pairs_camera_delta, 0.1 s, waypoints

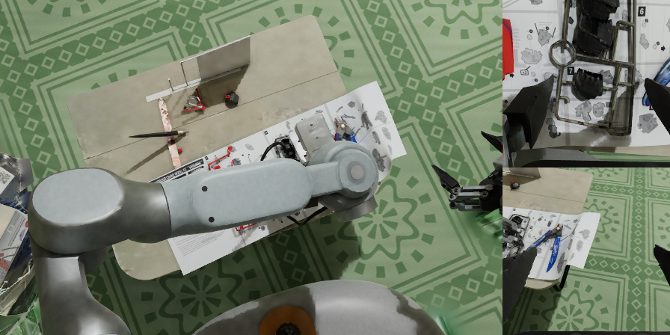R 320 -28 968, -44 -53 72, 84 -54 12, 92. L 98 15 1142, -8 3 100, 92 -39 9, 75. Camera 1138, 0 -21 -98

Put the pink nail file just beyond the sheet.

L: position x=-10 y=-4 z=-20 rotation rx=+0.2 ry=+0.2 rz=+0.0 grip=+1
